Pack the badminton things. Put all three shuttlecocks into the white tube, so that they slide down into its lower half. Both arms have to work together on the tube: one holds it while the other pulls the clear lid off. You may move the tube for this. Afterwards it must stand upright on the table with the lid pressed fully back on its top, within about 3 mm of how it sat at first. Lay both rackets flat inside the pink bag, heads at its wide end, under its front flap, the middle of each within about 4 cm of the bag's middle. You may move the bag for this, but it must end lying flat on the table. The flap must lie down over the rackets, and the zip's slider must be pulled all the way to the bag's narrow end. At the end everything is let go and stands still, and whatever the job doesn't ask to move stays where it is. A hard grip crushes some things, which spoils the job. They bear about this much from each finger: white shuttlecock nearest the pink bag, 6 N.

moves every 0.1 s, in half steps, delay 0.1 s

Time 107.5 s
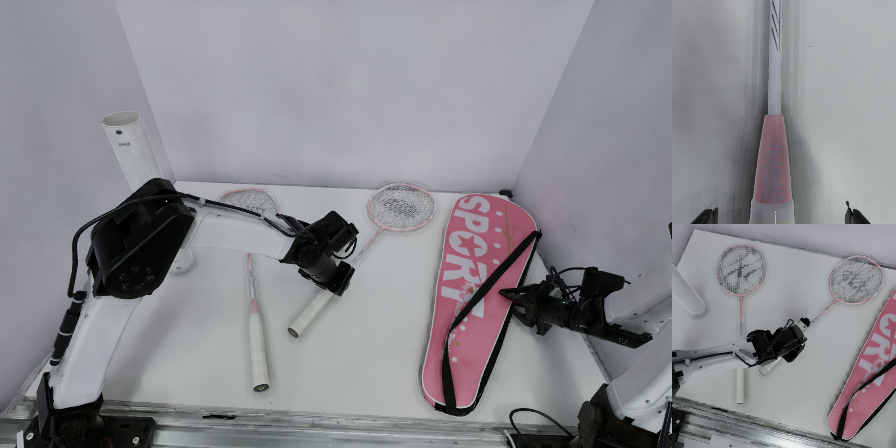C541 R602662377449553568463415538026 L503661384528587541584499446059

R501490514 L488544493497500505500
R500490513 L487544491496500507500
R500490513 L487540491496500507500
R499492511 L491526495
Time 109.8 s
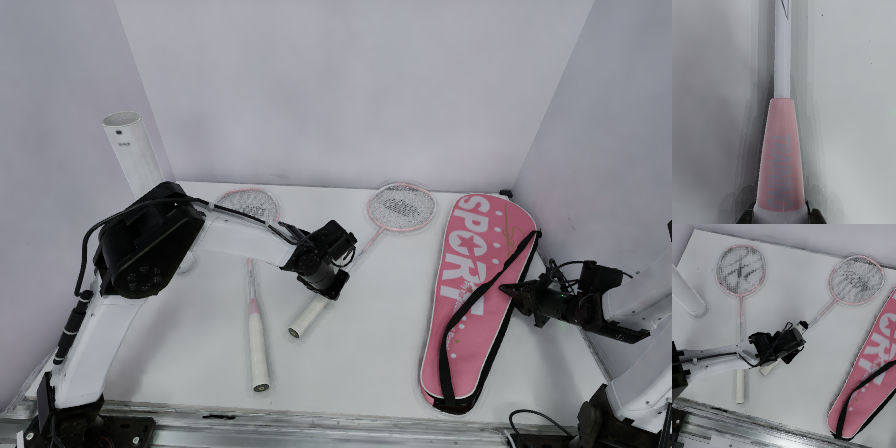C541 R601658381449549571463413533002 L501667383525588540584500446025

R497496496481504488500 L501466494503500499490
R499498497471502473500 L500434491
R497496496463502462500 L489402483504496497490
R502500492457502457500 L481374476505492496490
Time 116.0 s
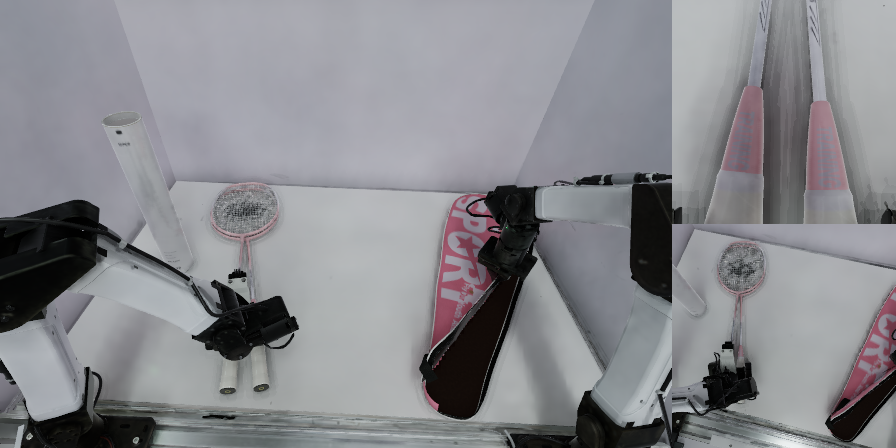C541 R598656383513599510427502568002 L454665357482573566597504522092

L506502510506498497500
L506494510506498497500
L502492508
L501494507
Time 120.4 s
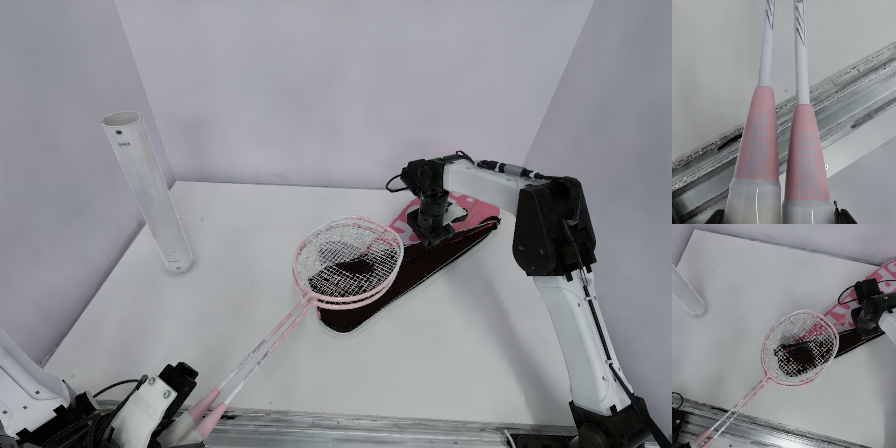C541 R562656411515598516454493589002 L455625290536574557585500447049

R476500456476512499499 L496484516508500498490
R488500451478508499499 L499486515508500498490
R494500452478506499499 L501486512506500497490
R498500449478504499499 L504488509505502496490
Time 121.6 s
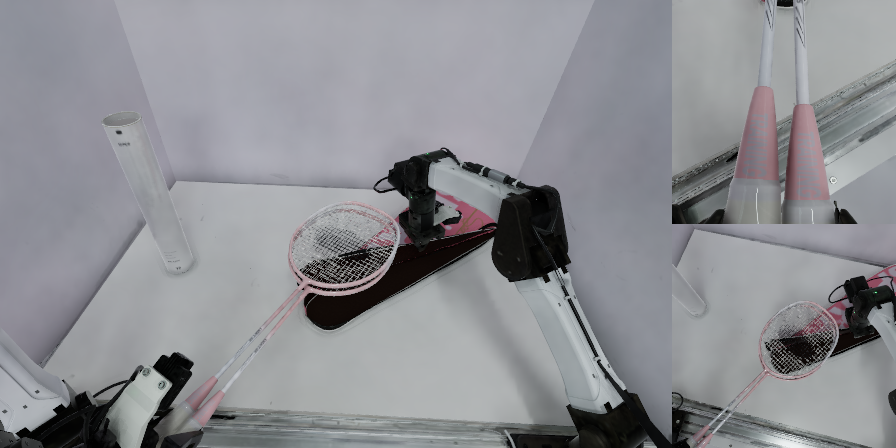C541 R559656408519598507460501591002 L454623293536571560585501448049

R498500495
R496500498
hold
R497502501
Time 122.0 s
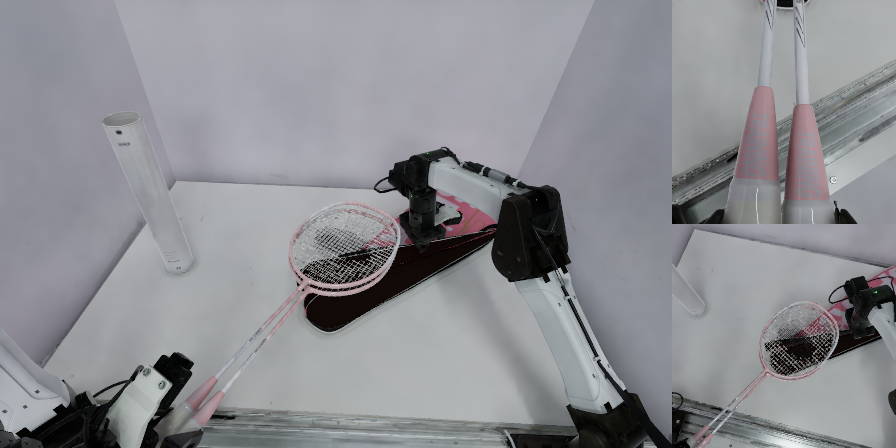C541 R559655406519598505460503591002 L454623293536571560585501448049

R497502501
R497502501
R497502501
R497502501
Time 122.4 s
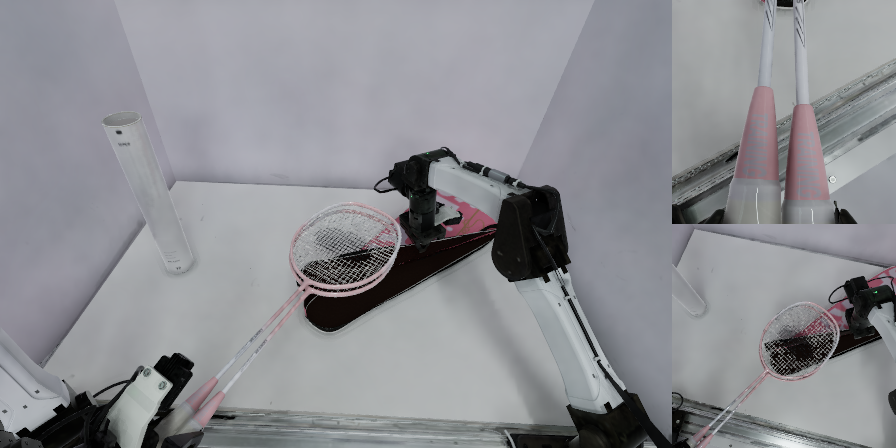C541 R559655406519598505460503591002 L454623293536571560585501448049

hold
hold
hold
hold
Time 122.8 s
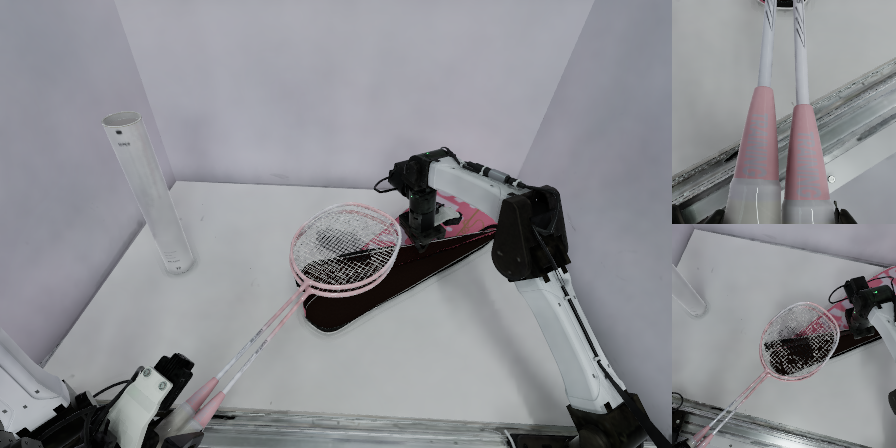C541 R559655406518598505460503591002 L454623293536571560585500448049

hold
hold
hold
hold
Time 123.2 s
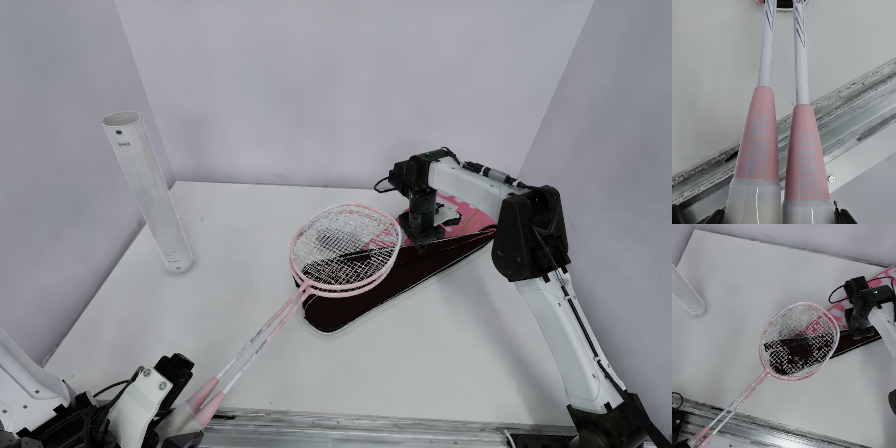C541 R558655406517598505460503591002 L454623293536571560585500448049

R503500504
R503500504503500499514
R503498504503500499508
R505498503502500496506
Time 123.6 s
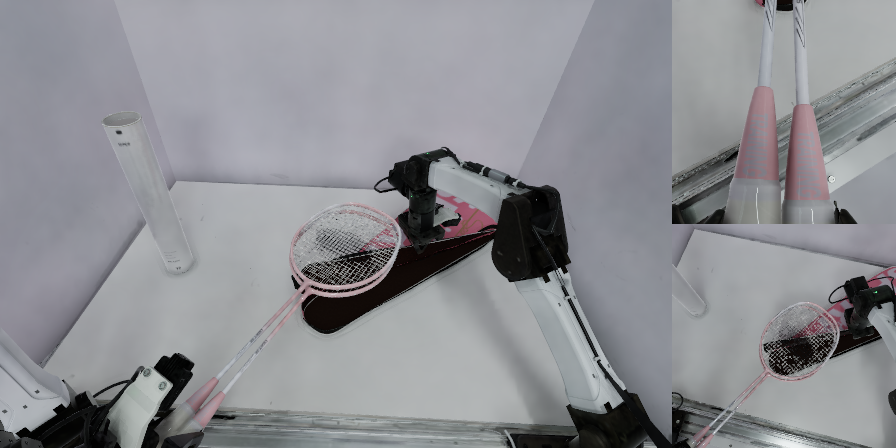C541 R556656405513599503460502591012 L454623293536571560585500448049

R515492506505500491500
R516492508506500489500 L511504472499514502490
R516492508506500489500 L522506446499530502490
R514492507503500495500 L531522428499544502490
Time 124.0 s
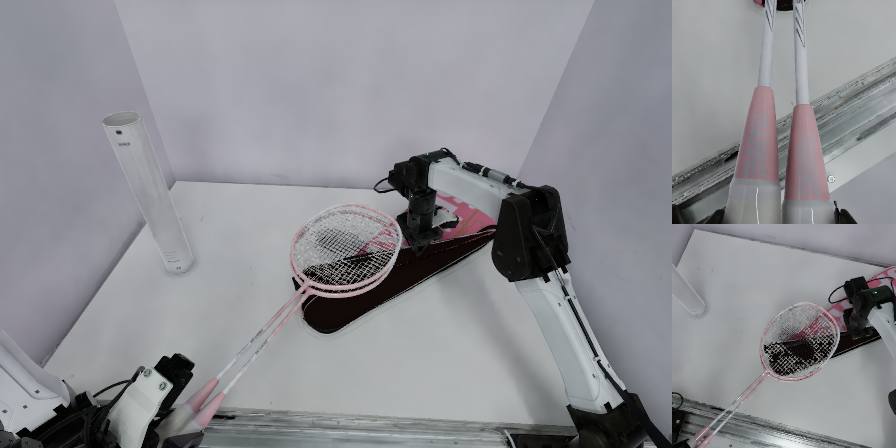C541 R556656405513599503460503591009 L455623292538572559584501445049

R512492507500500504500 L539534419499552502490
R507494504496500512500 L547566437498556504490
R504494502493498517500 L550594456499558506490
R498494499490498524500 L556608489496554507490
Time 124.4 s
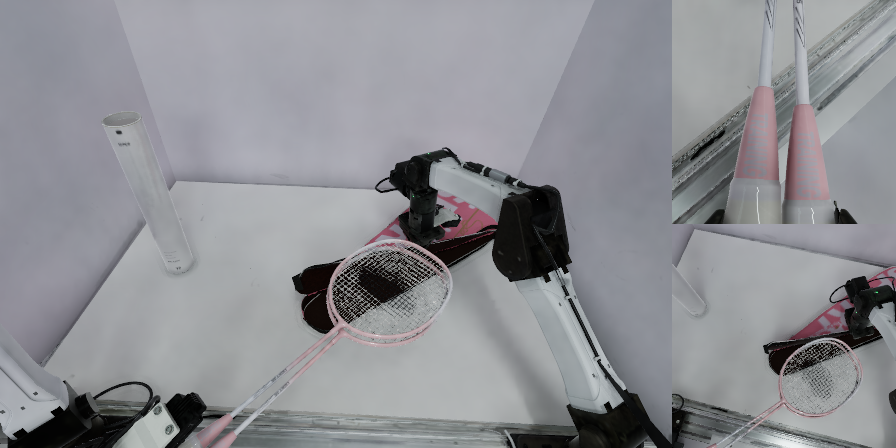C541 R558656406513599503460503591009 L458629284548573549570502428049

R490494497489498528500 L565600505488546505490
R487492495492498523500 L580580520484536501490
R485490494495498518500 L593566525483534498490
R483490493496498512500 L607548529486530493490
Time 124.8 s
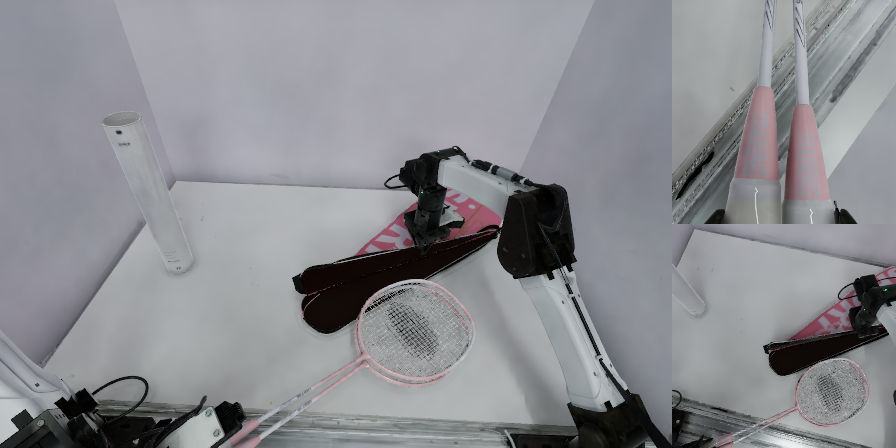C541 R559657406506600499460503592009 L464647294548577542557508418049

R485490494497498510500 L615534536486528488490
R485490494497498510500 L620526539490526485490
R487490495497498510500 L621524541491524484490
R488490496498498508500 L617526544492524485490
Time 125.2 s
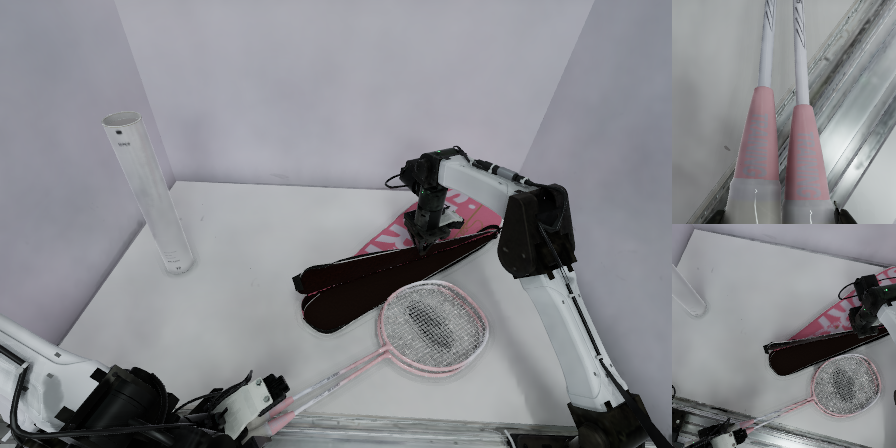C541 R558657406504600498460503591009 L475652304549578539555507417049

R492490498 L614526545492524485490
R496492500 L611520543491524486490
R497492501 L610512540490524485490
R500496500 L606506538491522484490
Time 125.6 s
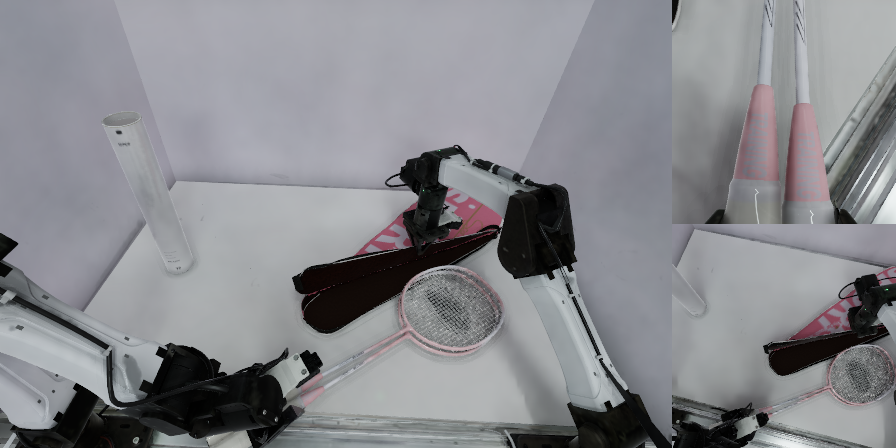C541 R557656406501600497459503591009 L487658318550577539554507416048

L602506538491522484490
L598506541492520485490
L599504543493518483490
L597502547493518483490
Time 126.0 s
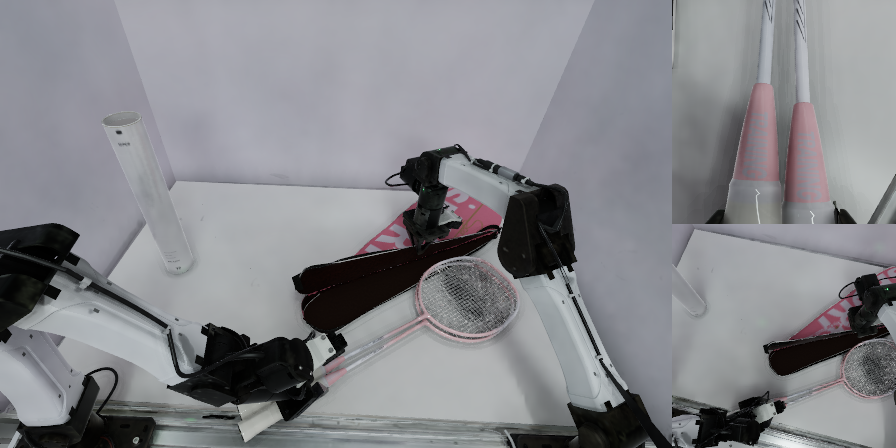C541 R557656406501600497459503591009 L497661328551577537552506415048

L595502548493516483490
L591504546493516483490
L589506545495516484490
L571506529496516482490
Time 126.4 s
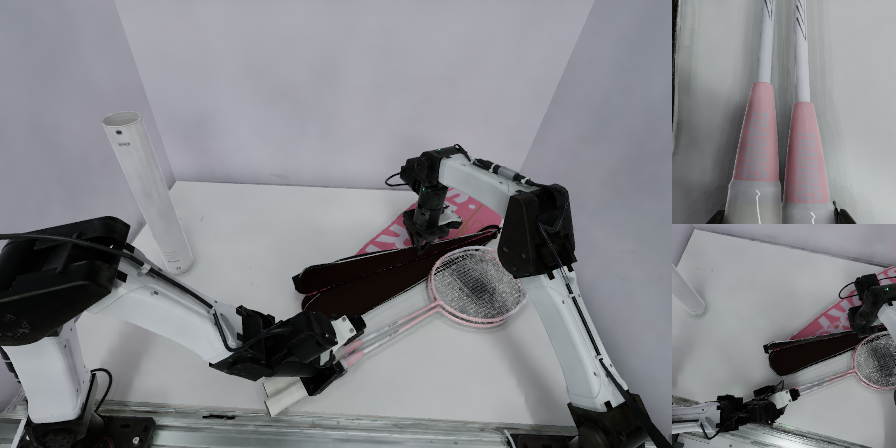C541 R557656406501600497459503591009 L506664339553577537552505415048

L553508515496516482490
L539502498495514484490
L535496489495514484490
L534494486494512486490
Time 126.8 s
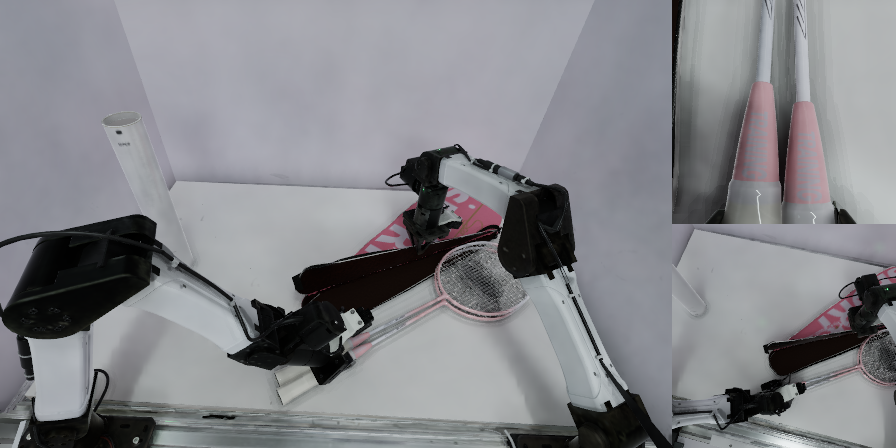C541 R557656406501600497459503591009 L508666342554576536551505414048

L534494486494512486490
L534494486494512486490
R501498503 L534494486494512486490
R501496503 L532492487494510486490
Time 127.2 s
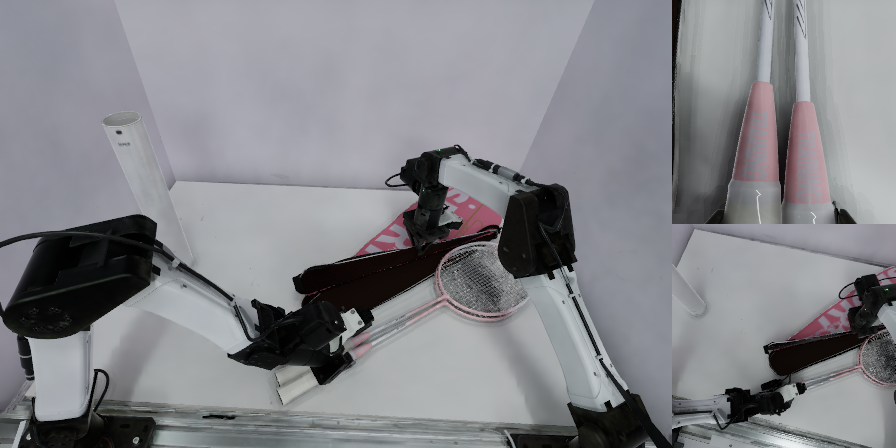C541 R557656405501600497459503591009 L508666342554576536550505414048

L528492490496510486490
L523494492497506489490
L517494493498504492490
L511494497
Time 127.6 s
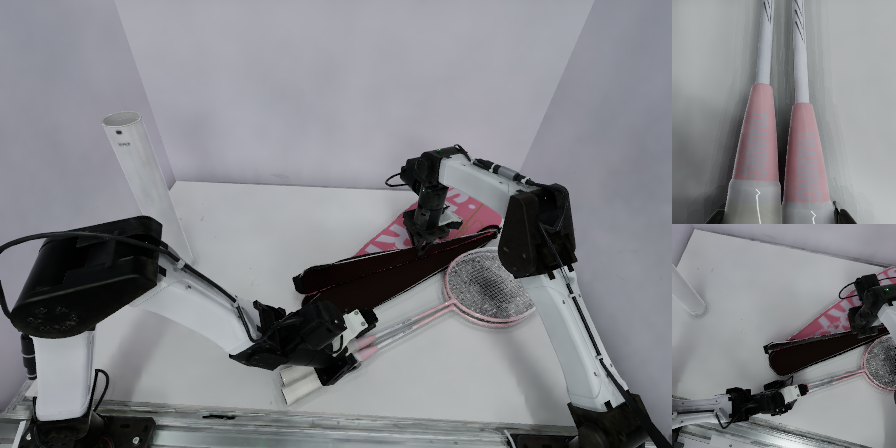C541 R557656405501600497459503591009 L512666341560574532547501412048

L504494500
L502494501
L499496502
L499496502
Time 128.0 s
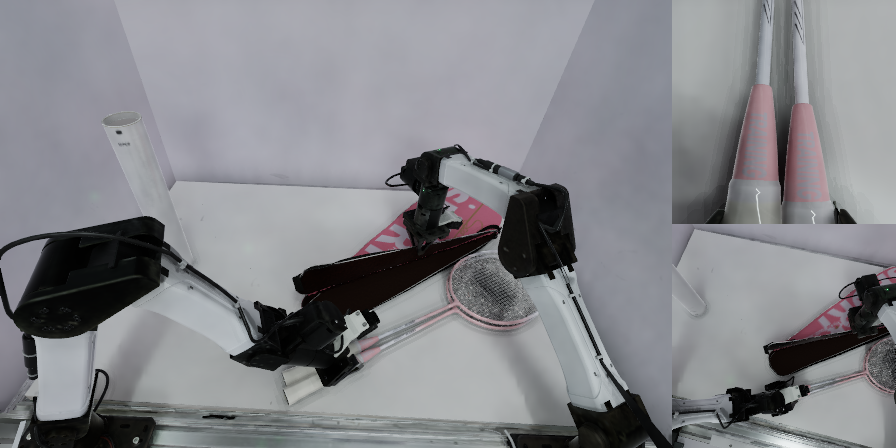C541 R557656405501600497459503591009 L512666340560573531546500411048

L499496502
L499496502
L499496502
L499496502
L499496502
L499496502
L499496502
R499500502502500501491 L499496502500500500514
R499500502502500501491 L500496500500500500509
L500496500500500500508
hold
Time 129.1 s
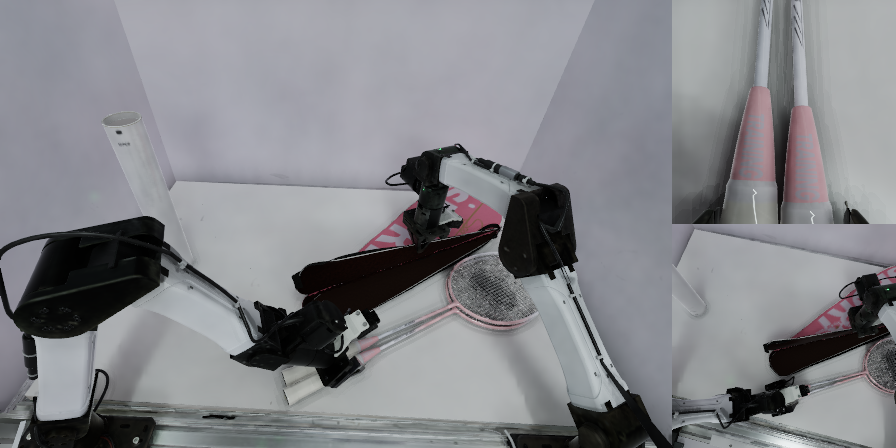C541 R557655406501600498459502591002 L513666341561573531546500411057

R499504497
R499504497
R499504497
R499504497 L496502498
R499504497 L495502497
R499504497 L494504499
R499504497 L492506498501500498500
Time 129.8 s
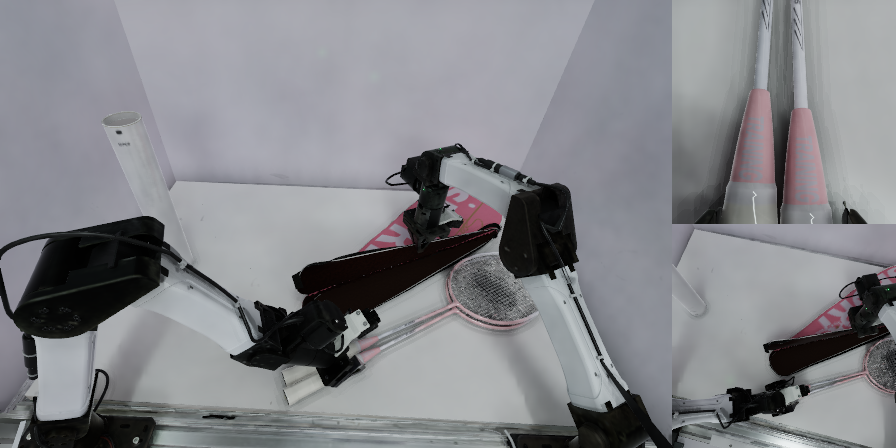C541 R557655406501600498459502591001 L513666341561573531546500411057

R499504497 L492506498
L493506496
L488510496499500502460
R499500497 L487512495501500503460
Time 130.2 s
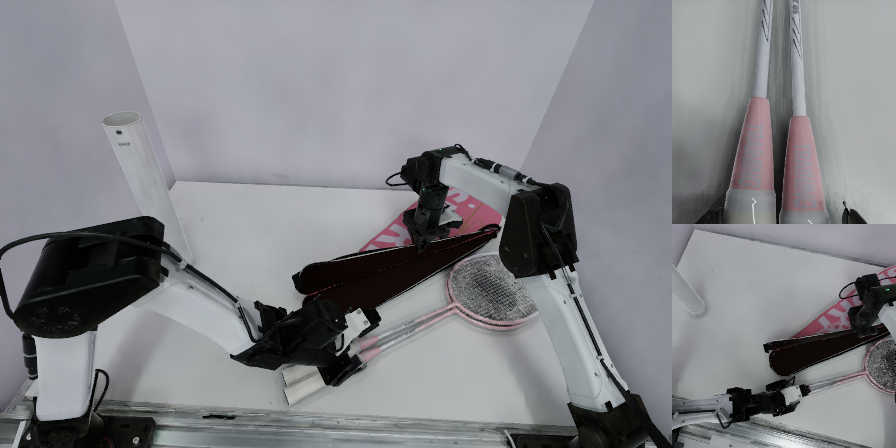C541 R557656406501600498459502591002 L513665341562572532546499411049

L486512497500500504460
R500498500 L487512495501500503460
L486512497498500504460
L488512498
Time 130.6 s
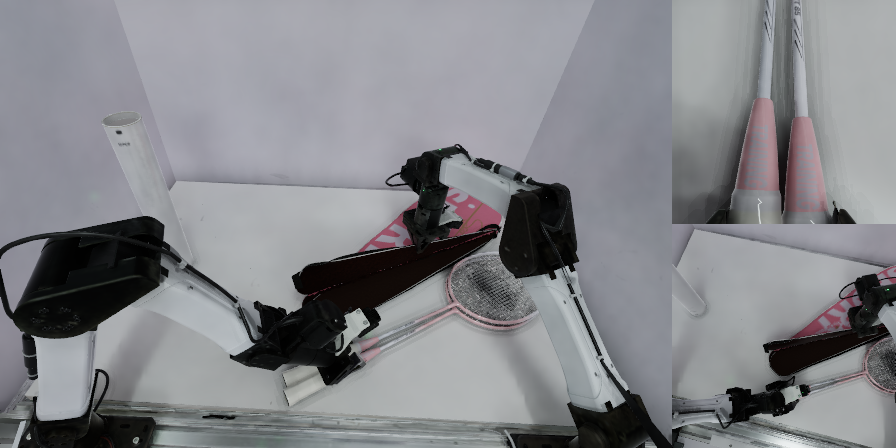C541 R557656406501600498459502591002 L513665341562571532546499411048

L488512498
L491512495
L490512497
L493512496
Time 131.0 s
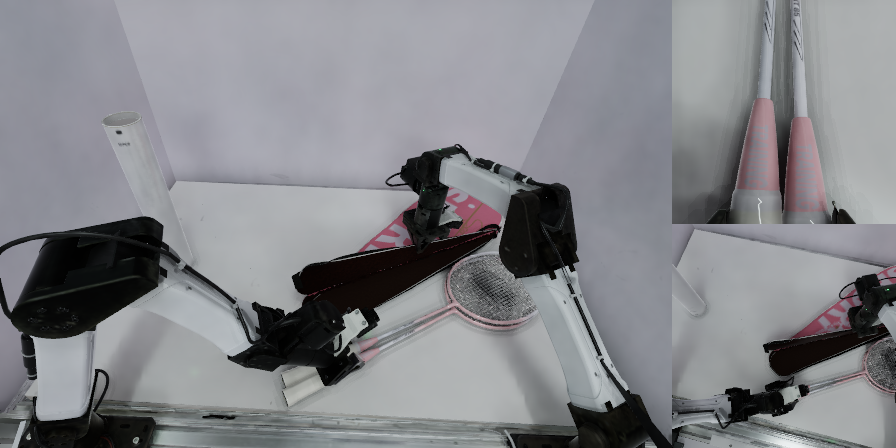C541 R557656406501600498459502591002 L513665341563571532546499411047

L493512496
L493512496
L493510496
L493510496
L493510496
L493510496
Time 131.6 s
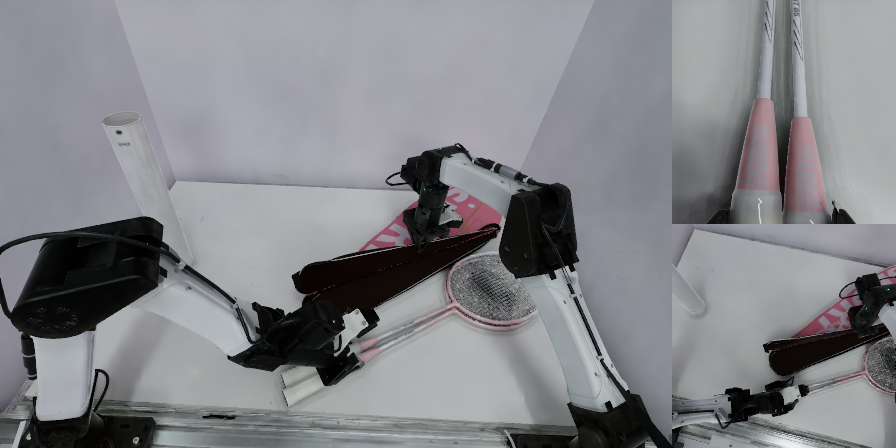C541 R557655406501600498459502591002 L513665341563571532546499411047

L492510498
L492510498
L492510498
L492510498
L492510498
L494508499
L494508499
L496506500
L496506500
L496506500
L496506500
L496506500
L496506500
L496506500
L496506500
L496506500
L496506498
L496504500501496503490
L495500504500492504490
L495498504498488504490
L496496507498484504490
L494494511498480504490
L494492515500476504490
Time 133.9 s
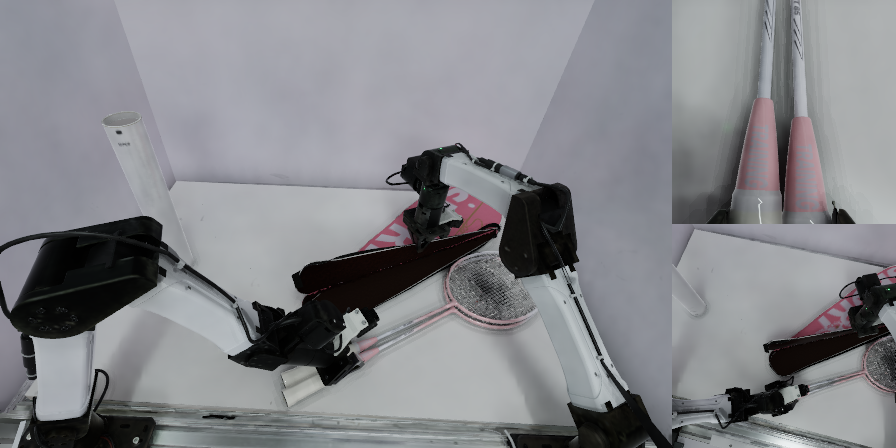C541 R557655406501600498459502591002 L512665341561572532548499412047

L493490517501472503490
L494490515501472503490
L493490517500470500490
L493490517501470498490
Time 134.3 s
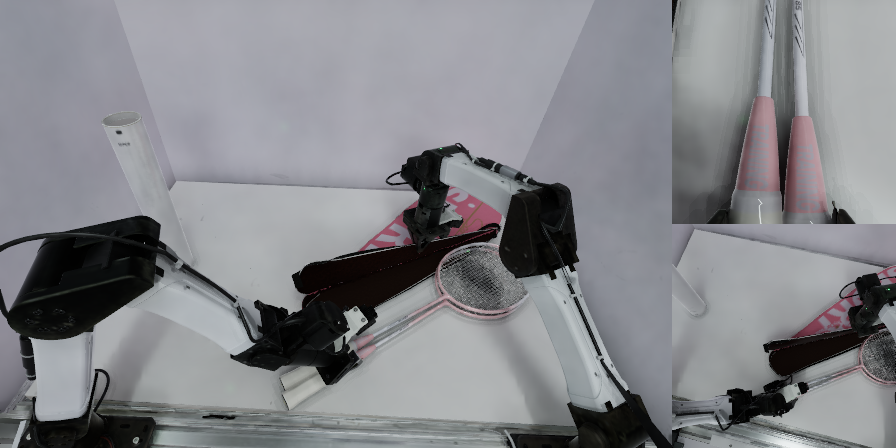C541 R557655406501600498459502591002 L511665342556574537555500416047

L495488518502470496490
L495488518502468496490
L497488519501468494490
L499490520501468494490
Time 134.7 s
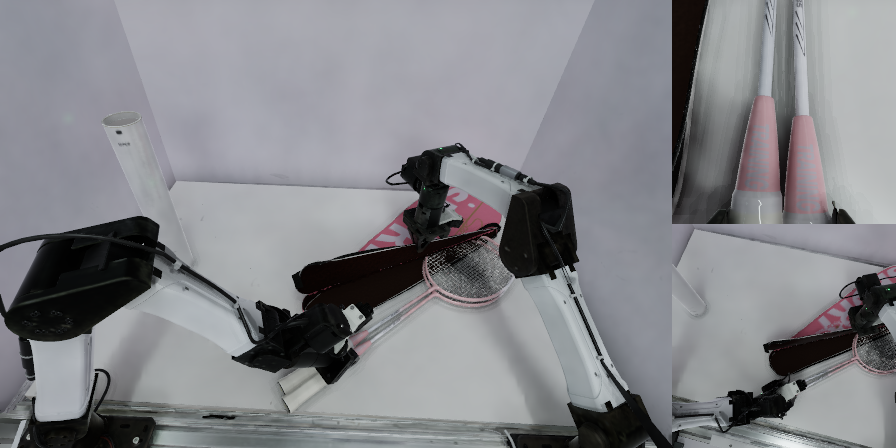C541 R557655406501600499459502591002 L509665342551575542562501422047

L499488527504466493490
L500488530504466493490
L501488532504464493490
L504488536506464492490
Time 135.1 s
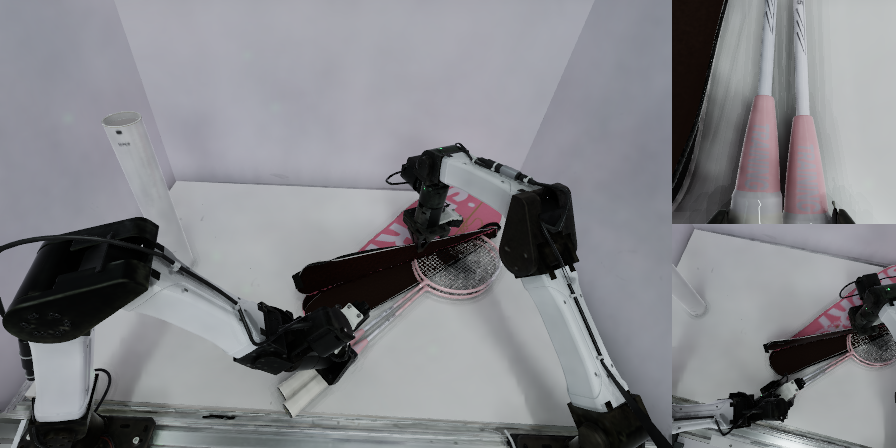C541 R557655406501600499459502591002 L508665343547576545569501427047

L504488540506462492490
L504488543509462491490
L505488541509466491490
R499502497 L504488539510470490490
